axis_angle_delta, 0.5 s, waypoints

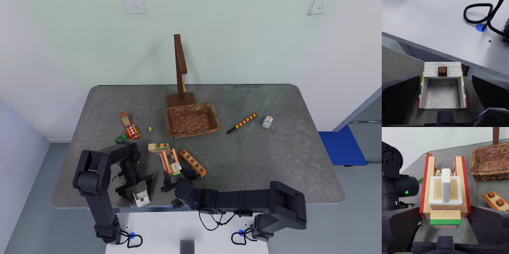R 225 55 151, 79 48 -38, 39 -87 -30, 63. L 146 205 32, -66 -26 -71, -37 93 0, 74. Camera -92 -8 955, 56 -2 -83, -3 -100 1

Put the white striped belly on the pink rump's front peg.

right position: 0.0 0.0 0.0; gripper: 2.2
left position: -0.9 -0.6 -1.0; rotation: -0.23 -0.23 0.94 1.0; gripper: 7.5
